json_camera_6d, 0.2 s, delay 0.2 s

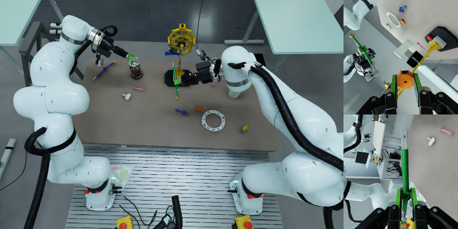R 29 -151 925, -91 19 36, 39 11 92, 20. L -212 -298 1026, 86 43 27, -13 -33 94, 32. Camera 1050, 1 -44 -90
{"right": {"position": [0.029, -0.151, 0.925], "rotation": [-0.138, -0.976, 0.172, 0.386, 0.107, 0.916], "gripper": 0.020}, "left": {"position": [-0.212, -0.298, 1.026], "rotation": [-0.488, 0.843, 0.226, -0.129, -0.326, 0.937], "gripper": 0.032}}

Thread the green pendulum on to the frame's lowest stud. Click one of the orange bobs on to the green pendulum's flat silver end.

{"right": {"position": [-0.052, -0.149, 0.874], "rotation": [-0.101, -0.990, 0.103, 0.132, 0.089, 0.987], "gripper": 0.000}, "left": {"position": [-0.141, -0.300, 0.946], "rotation": [-0.117, 0.992, 0.053, -0.002, -0.054, 0.999], "gripper": 0.000}}
